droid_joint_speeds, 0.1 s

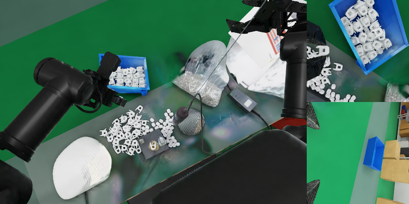R joints -4 -11 -33 -95 20 29 65, 496 -432 237, 76 32 -56, 39 -92 -1, 95. L joints -64 26 -88 -78 68 62 -6, 414 62 107, -2 -25 -97, -82 -56 16, 22. Camera 171 38 981, 20 -10 -98, -45 -89 0

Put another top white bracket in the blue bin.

[0.00, 0.00, 0.00, 0.00, 0.00, 0.00, 0.00, 0.00, -0.02, -0.21, 0.10, 0.29, -0.05, 0.02, 0.09, 0.85]
